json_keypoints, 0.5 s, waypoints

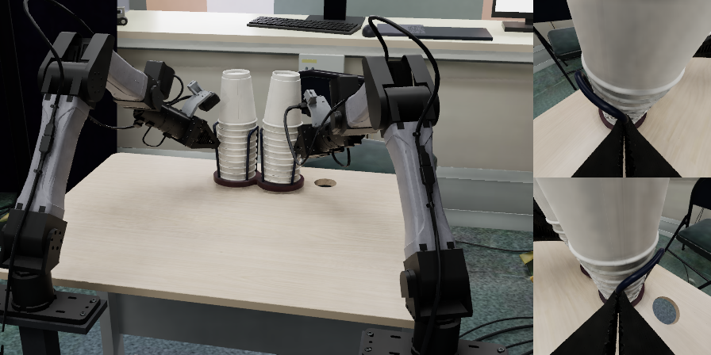R 556 -19 103, 56 67 -49, 71 -69 -13, 3. L 560 171 98, 52 -65 -56, -74 -67 9, 3. Camera -868 -253 641, 90 19 -39, 21 -98 0
{"right": {"points": [489.0, -98.9, 161.5, 548.2, -11.0, 104.1, 564.4, -26.6, 101.2]}, "left": {"points": [498.3, 248.8, 165.3, 552.0, 163.7, 99.0, 568.8, 179.0, 96.9]}}

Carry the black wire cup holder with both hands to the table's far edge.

{"right": {"points": [487.3, -108.0, 158.4, 532.0, -3.7, 106.9, 580.5, -49.1, 100.4]}, "left": {"points": [496.5, 259.7, 160.8, 535.5, 159.3, 98.2, 585.8, 203.4, 94.7]}}
